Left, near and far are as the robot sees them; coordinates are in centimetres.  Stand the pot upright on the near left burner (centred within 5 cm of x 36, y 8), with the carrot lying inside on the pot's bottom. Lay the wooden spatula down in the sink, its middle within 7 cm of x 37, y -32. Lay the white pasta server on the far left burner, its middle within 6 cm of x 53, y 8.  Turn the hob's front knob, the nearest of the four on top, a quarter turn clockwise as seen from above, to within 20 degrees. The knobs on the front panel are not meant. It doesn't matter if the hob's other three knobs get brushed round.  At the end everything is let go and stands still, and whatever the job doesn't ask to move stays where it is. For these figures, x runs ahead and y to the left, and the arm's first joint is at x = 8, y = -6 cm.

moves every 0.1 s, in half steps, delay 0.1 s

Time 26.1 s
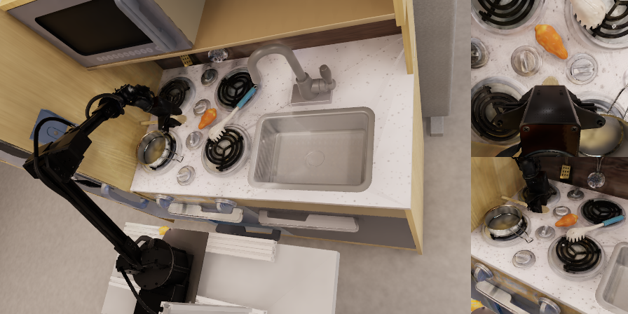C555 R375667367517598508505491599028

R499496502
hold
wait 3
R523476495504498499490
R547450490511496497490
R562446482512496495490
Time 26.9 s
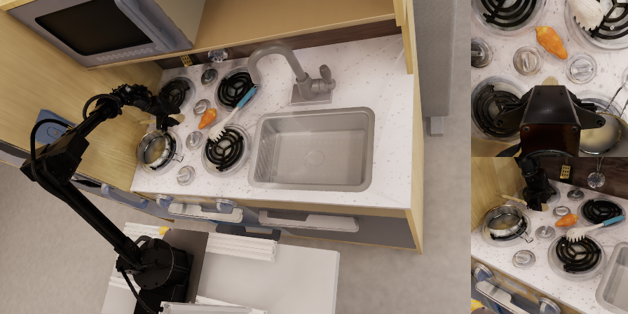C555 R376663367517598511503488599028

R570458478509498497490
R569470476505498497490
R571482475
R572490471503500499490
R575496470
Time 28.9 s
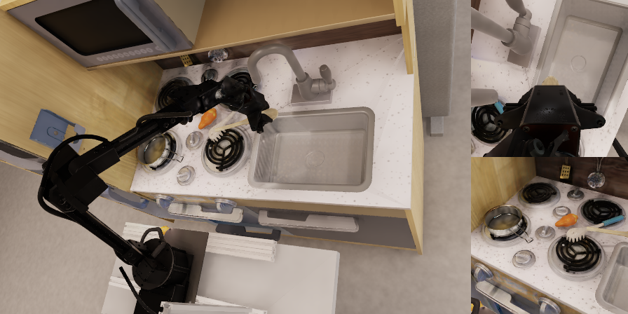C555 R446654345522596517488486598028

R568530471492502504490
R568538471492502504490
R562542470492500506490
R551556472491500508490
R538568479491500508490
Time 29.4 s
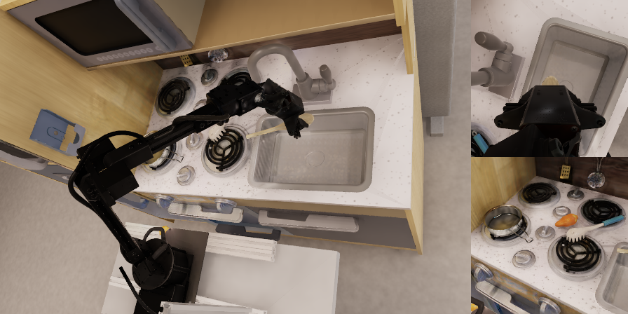C555 R462661340522597512486490599028

R531574481489500507490
R524578485486498506490
R521580486486498504490
R516578488486498504490
R509556490490500505490
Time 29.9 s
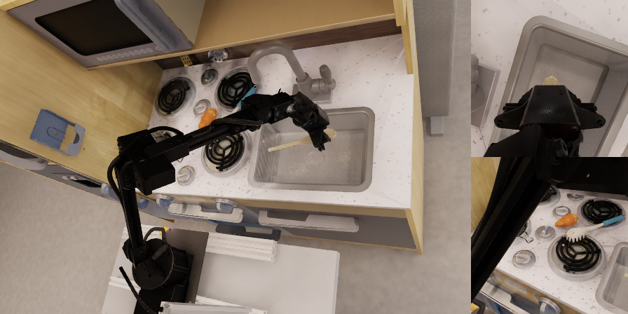C555 R466676337519598504484499599028

R504544493494500504490
R504544493
R504542493496502501490
R502538492
R502530494
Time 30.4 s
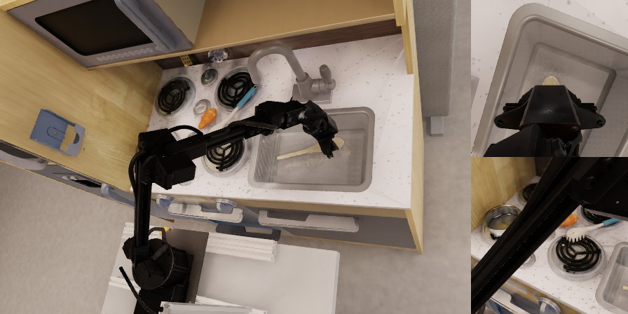C555 R467686337518598500484503599028

R501526496497500503490
R502524494
R502522494
R500524494
R501522496
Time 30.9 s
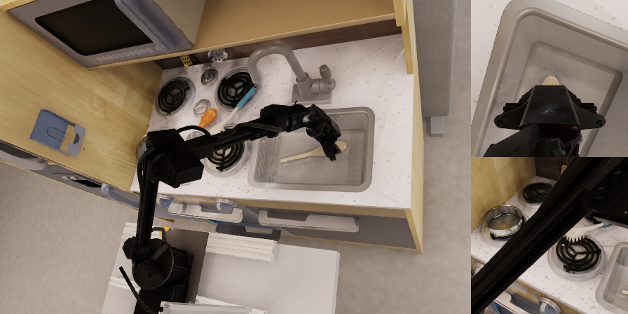C555 R468690337517598499484504599028

R499516496
R501510496
R499508496
R499508496
R499508496
R501508496
R501506496
R501504496
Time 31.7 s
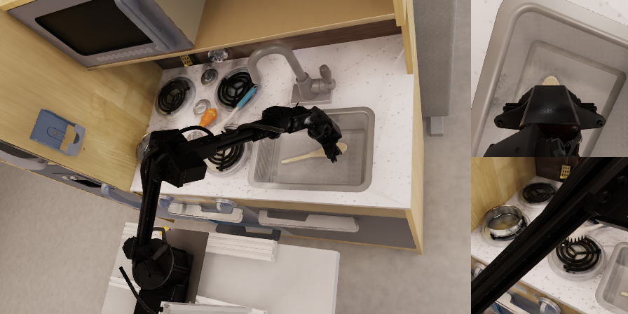C555 R468691337517598499484504599028

R499506497
R501504498
R501502496
R499502497
hold
R498500499498500499517
R498500499498500499517
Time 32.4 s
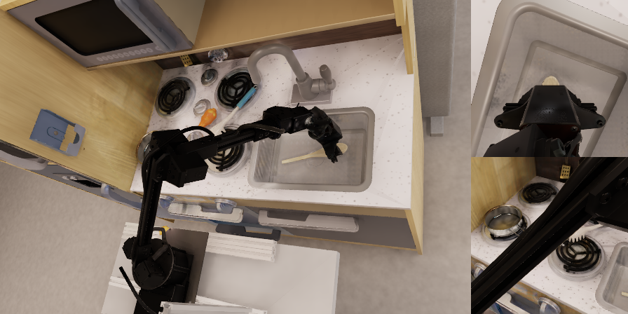C555 R468692336517598498484505599029

R500500500500502500514
hold
R497500503
hold
hold
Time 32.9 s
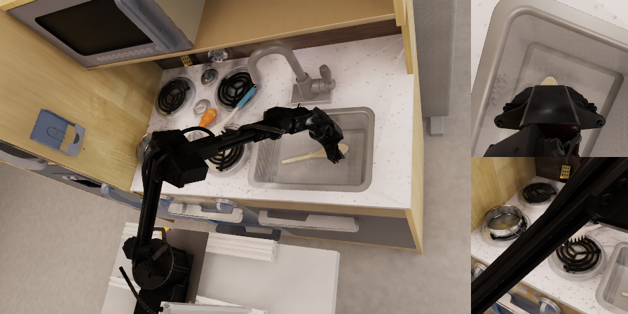C555 R469692336518598498485505599043

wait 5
R487462502500498500496
R471424505501496498500
R456420513507488492500
R447432521512480489500
R438450522512476489500
R438456522511476487500
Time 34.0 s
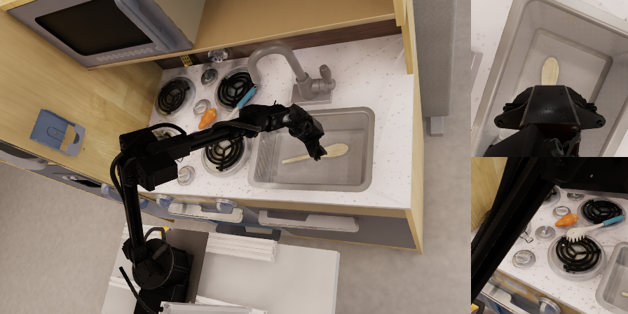C555 R460681336520598502480503598040

R434460523511476485500
R431464526511478487500
R434464529511476487500
R434460535511476485500
R436462534511478485500
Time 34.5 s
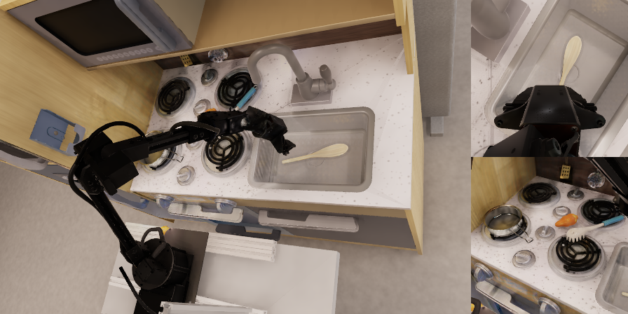C555 R444675341528595514463498593040

R449458549509476484500
R459454560509476484500
R465454564509476484500
R465458569509476484500
R467462571510478482500
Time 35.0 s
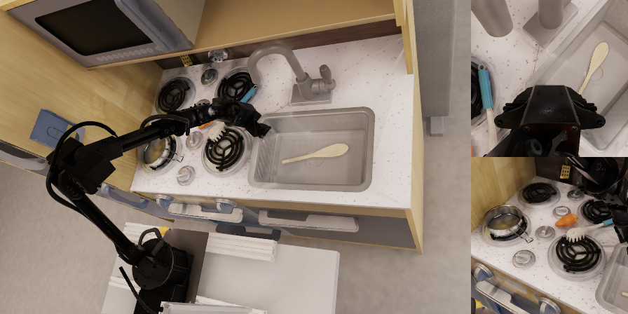C555 R433667353536590526446498584040

R468468567509480484500
R475478545507484490500
R478486535505488491500
R478492531503490490500
R474494534503488490500
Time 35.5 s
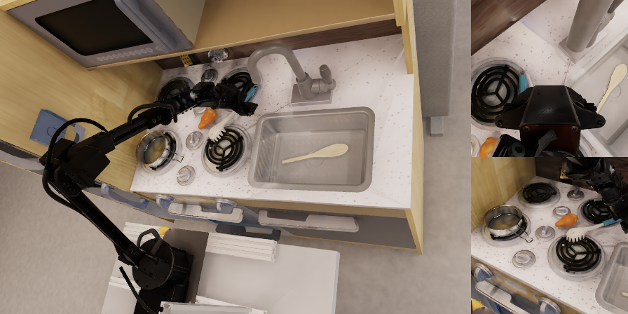C555 R428662364542584534438499578040

R476494528502490492500
R483494522502492494500
R483494520502492494500
R488496517501494496500
R488496517501494496500
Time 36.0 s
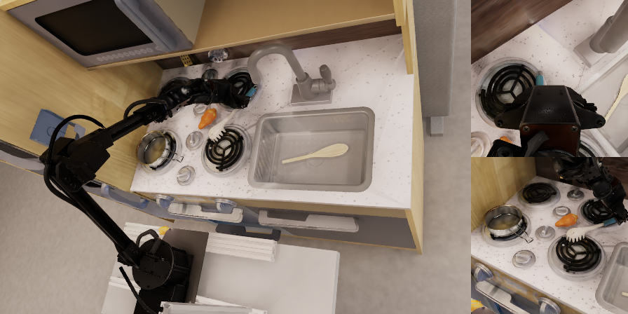C555 R424662369543582538434501575040

R489496515502492494500
R489494515502494494500
R491494510
R496494507
R499494504
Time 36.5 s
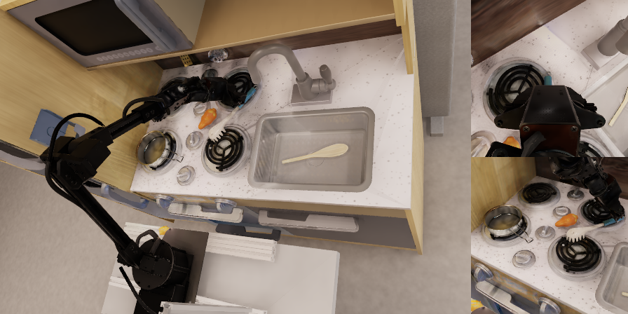C555 R422662371544581539432501573040

R499494504
R498494506
R499494504
R499496504
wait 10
R499514496500498500492
R501524492499498502492
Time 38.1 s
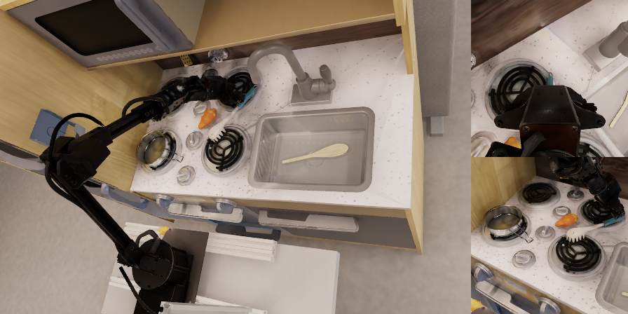C555 R422661372545580540431502573038

R501524490
R501526490
R501526492
R500524494
R501524492497498501500
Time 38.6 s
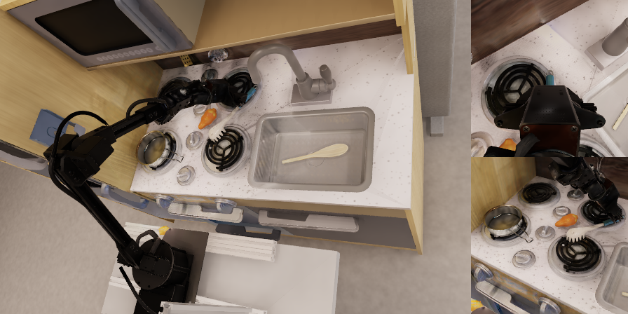C555 R422665372544580541431502572032

R502522492
R501522492
R500522494
R498516493
R500510494
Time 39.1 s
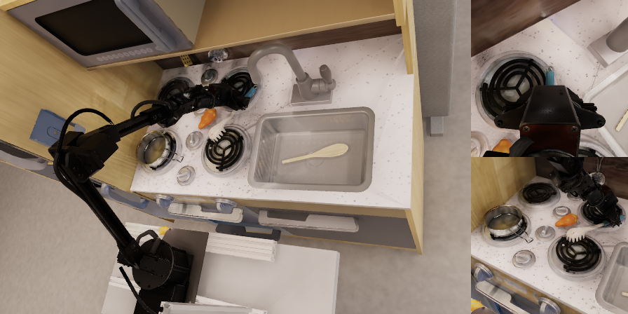C555 R422668372544580541430502571032

R500508494
R500508494
R500508494
R500508494
R499508496
R499506496
R499506497
R499504497
R499506497499500502468
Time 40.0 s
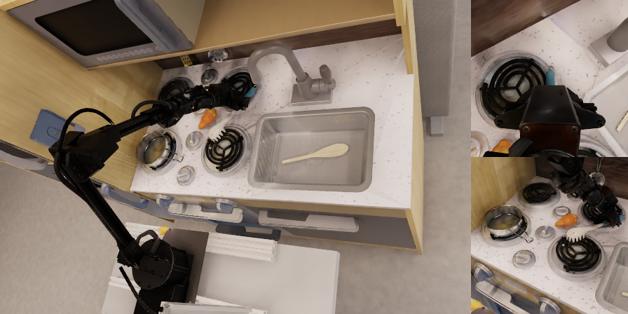C555 R422668372544579542430501571032

R499504497499500502468
R499504496498500499482
R504502495498500499489
R502502494498502499489
R501504496498502499489
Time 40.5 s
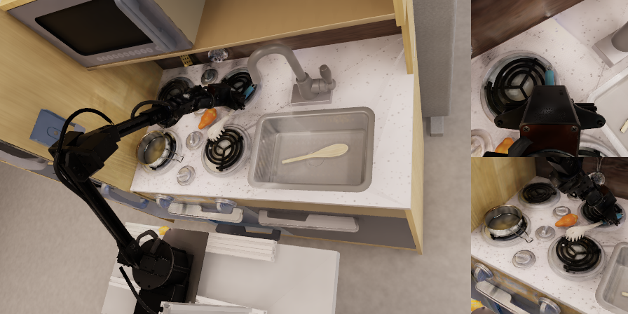C555 R421668373542579544429499570012

R506480500
R511454506
R503438509504504499490
R495428515511504497490
R494442517512500495490
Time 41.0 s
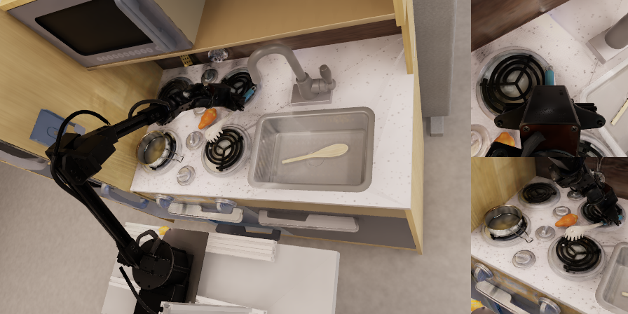C555 R421665370542582539430502572012

R497464516509498497490
R500476513507500498490
R502474513507500498490
R500476513507500498490
R500478513507500498490
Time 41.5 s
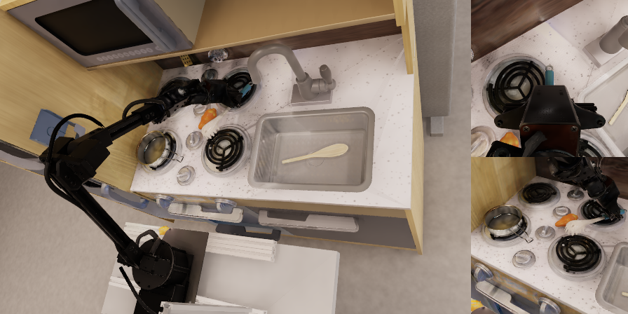C555 R421663370543581540431501572012

R501482509
R500488506
R501490504
R501496503
hold
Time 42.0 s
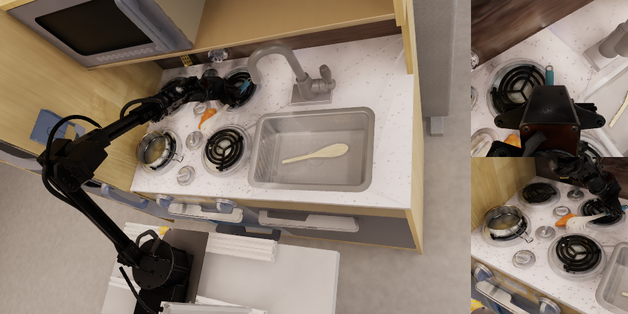C555 R422660371543580542431500572012

hold
R472502514500492500490
R447502527500486500490
R430504536500482500490
R424506539500482500490
R423510536498482499490
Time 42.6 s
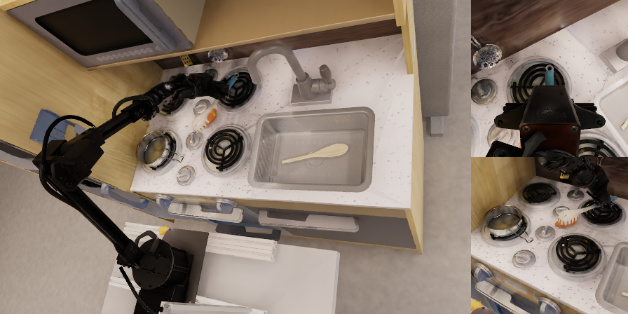C555 R413658377540579547425499566012

R449514521498488499490
R449514521498488499490
R443512528498484499490
R430512534498482499490
R449512521498488499490
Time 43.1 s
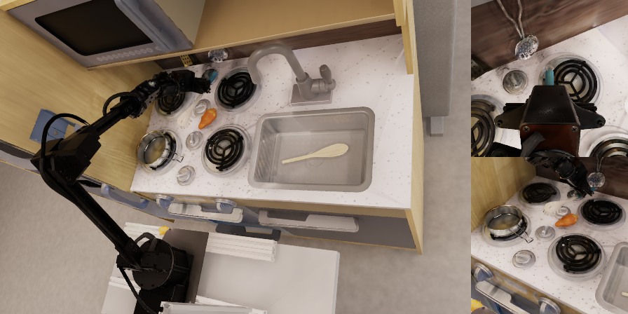C555 R399659384535578551418499558012

R449514521498488499490
R441512527498486499490
R428514534499482497490
R448514519498486499490
R448516519498486499490
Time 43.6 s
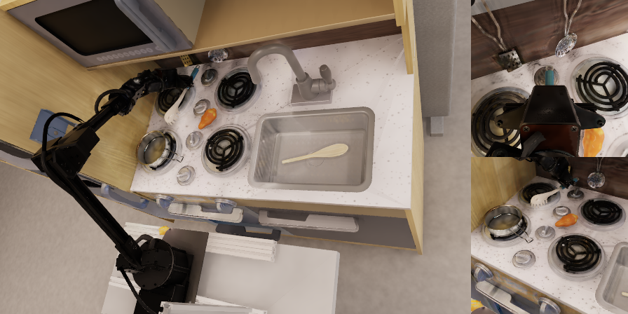C555 R384659392530577556412499547012

R441514525499486497490
R438516528499486497490
R448516519498488499490
R460524512498490499490
R472532510
